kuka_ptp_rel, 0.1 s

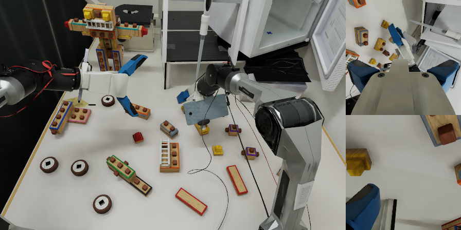R joints 15 111 -83 9 36 -51, 513 -119 59, 48 17 -86, -33 95 1, 43. L joints -4 97 -71 -67 56 118, 405 34 218, 39 -82 -43, 56 -16 81, 47. Camera -136 -16 705, 66 -5 -75, -3 -100 5

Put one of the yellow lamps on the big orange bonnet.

R: PTP_REL {A1 0.00, A2 0.34, A3 0.11, A4 0.10, A5 -0.46, A6 -0.13}
R: GRIP(42.2)
L: GRIP(47.5)
